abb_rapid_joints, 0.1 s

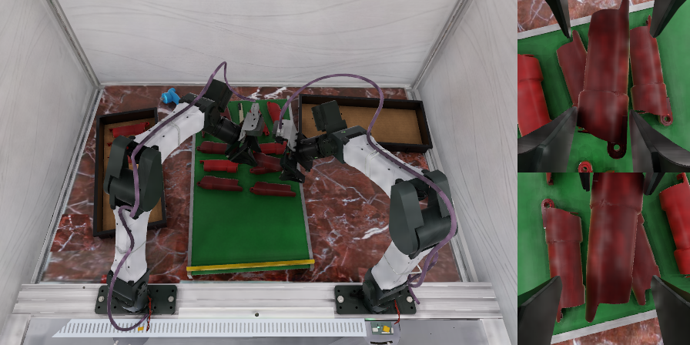R joints 21 96 69 -29 -41 -47, 338 -77 120, 16 76 -63, 98 -17 4, 73. L joints -25 121 101 -52 58 68, 362 1 128, -21 -84 -50, -97 23 1, 40. Camera -182 6 952, 51 -1 -86, 0 -100 1
T_ROB_R: MoveAbsJ [20.8,96.2,68.5,-28.7,-41.1,-47.3], vmax, fine, tool0;
T_ROB_R: g_MoveTo 73.4;
T_ROB_L: MoveAbsJ [-25.2,121.4,101.1,-51.6,58.1,68.2], vmax, fine, tool0;
T_ROB_L: g_MoveTo 40.4;

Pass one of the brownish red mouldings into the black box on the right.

T_ROB_R: MoveAbsJ [20.8,96.5,68.7,-27.8,-41.1,-47.1], vmax, fine, tool0;
T_ROB_R: g_MoveTo 73.8;
T_ROB_L: g_MoveTo 16.0;
